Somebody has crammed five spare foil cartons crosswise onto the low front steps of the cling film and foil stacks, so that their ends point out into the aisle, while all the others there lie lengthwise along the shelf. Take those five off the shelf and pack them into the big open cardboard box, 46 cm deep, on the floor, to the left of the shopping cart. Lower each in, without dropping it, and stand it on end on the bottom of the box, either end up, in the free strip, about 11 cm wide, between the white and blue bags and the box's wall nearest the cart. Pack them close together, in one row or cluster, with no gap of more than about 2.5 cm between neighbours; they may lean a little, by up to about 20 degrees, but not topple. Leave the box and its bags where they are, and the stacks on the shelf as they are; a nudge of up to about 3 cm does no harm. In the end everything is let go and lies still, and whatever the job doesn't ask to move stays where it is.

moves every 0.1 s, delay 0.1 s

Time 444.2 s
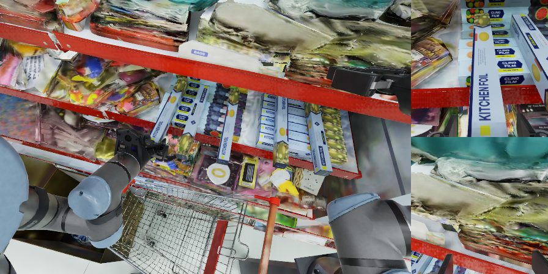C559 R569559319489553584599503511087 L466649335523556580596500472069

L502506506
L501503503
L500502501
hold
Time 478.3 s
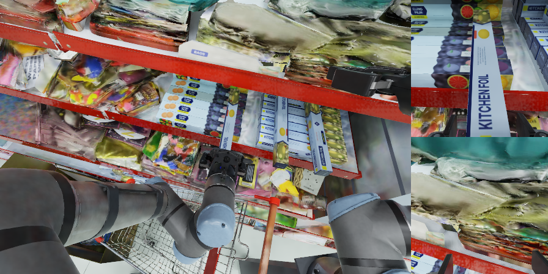C559 R569559319489553584599503511087 L525652323517556581598500480068

hold
L500499499500500500460
L500498500500500500460
L500498500500500500463
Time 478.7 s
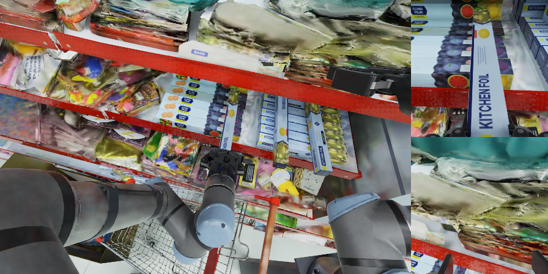C559 R569559319489553584599503511087 L525652323517556581598500480038

L500498500500500500463
L499494496500499500463
L498490492
L493483482
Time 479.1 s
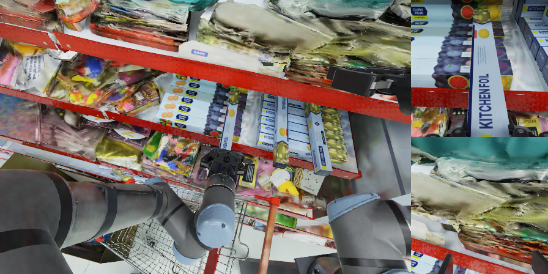C559 R569559319489553584599503511087 L525651323516556581598500480038

L488477473499499499490
L471471462496497497490
L457468453494495495490
L439467446491492493490
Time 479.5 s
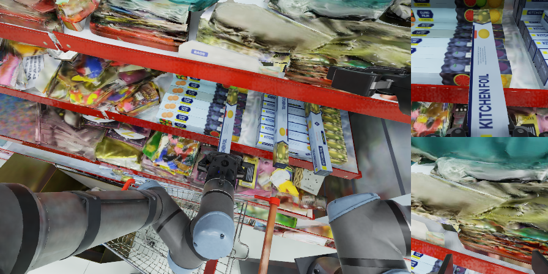C559 R569559319489553584599503511087 L522646317516557581598499482038

L426468442488490492490
L416469440486487491490
L411471438485486490490
L407475438484484489490
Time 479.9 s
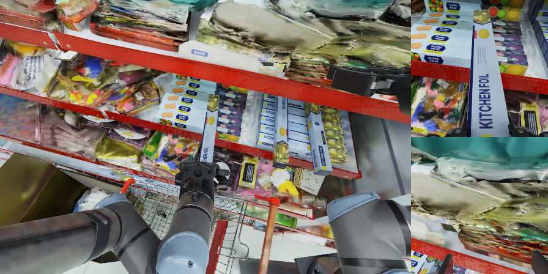C559 R569559319489553584599503511087 L506637304514563576599491490038

L405479438483483488490
L402491444479480488490
L399503450476478487490
L398520466472474487490
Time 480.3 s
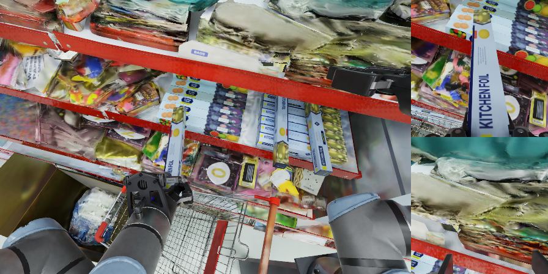C559 R569559319489553584599503511087 L483631289510573568598481506038

L398534480469472487490
L401546497467470486490
L403552509466470486490
L406555519467471485490
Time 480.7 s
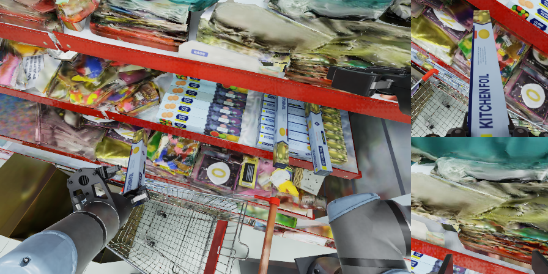C559 R569559319489553584599503511087 L461636284505585553593477529038

L407556525467472485490
L407555528469474483490
L407555530470474482490
L406555530472475480490
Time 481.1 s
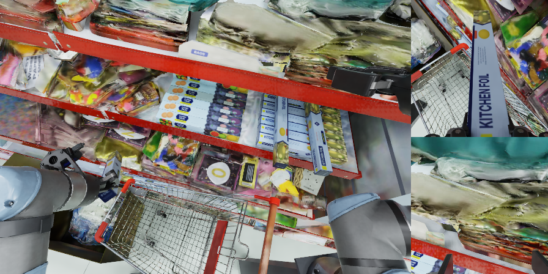C559 R569559319489553584599503511087 L435652289506597525578479559038

L406556529474475480490
L406558529475476479490
L407560528477476479490
L408563527478477479490
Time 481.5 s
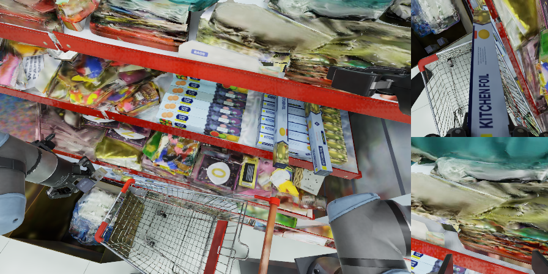C559 R569559319489553584599503511087 L413665297519598505560484578038

L410566527480477479490
L412570525481477480490
L414573523482477480490
L420579519484478481490
